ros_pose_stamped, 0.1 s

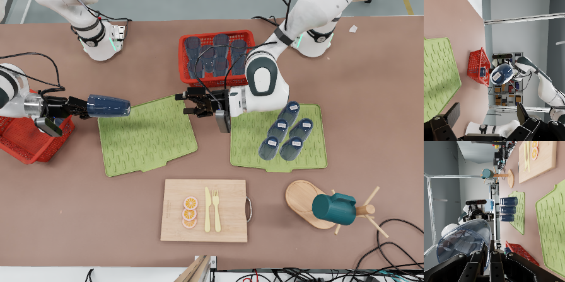R 477 -354 263, 2 99 -11, -1 -11 -99, 8. L 474 -72 288, -1 -99 -15, -5 -15 99, 90. Camera 891 64 1040, -35 -3 -93, 0 100 -3
right_pose: {position: {x: 0.4774, y: -0.3542, z: 0.2626}, orientation: {x: -0.746, y: 0.012, z: -0.005, w: 0.666}}
right_gripper: {position: 0.0080}
left_pose: {position: {x: 0.4740, y: -0.0722, z: 0.2881}, orientation: {x: 0.757, y: -0.021, z: 0.012, w: 0.652}}
left_gripper: {position: 0.0896}

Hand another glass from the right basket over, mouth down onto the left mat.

right_pose: {position: {x: 0.4673, y: -0.3105, z: 0.2641}, orientation: {x: -0.699, y: -0.004, z: 0.009, w: 0.715}}
right_gripper: {position: 0.0000}
left_pose: {position: {x: 0.4635, y: -0.1035, z: 0.2909}, orientation: {x: 0.720, y: -0.003, z: 0.006, w: 0.694}}
